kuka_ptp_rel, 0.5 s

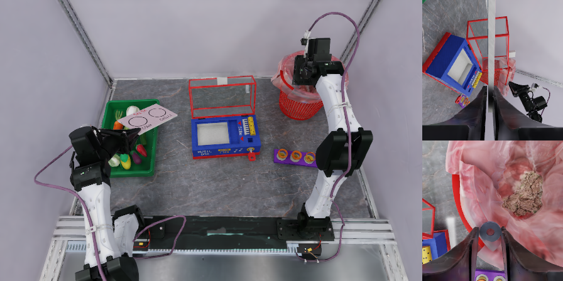R joints 1 112 114 -46 2 2, 508 -299 240, 71 -2 -70, -3 -100 -1, 26. L joints 21 43 47 -33 30 -74, 263 279 268, 88 -22 -42, 40 -11 91, 6. Camera -159 7 949, 49 3 -87, 1 -100 -3

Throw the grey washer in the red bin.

R: PTP_REL {A1 -2.55, A2 1.09, A3 -0.03, A4 2.08, A5 -0.76, A6 -0.24}
R: GRIP(19.2)
L: GRIP(0.0)
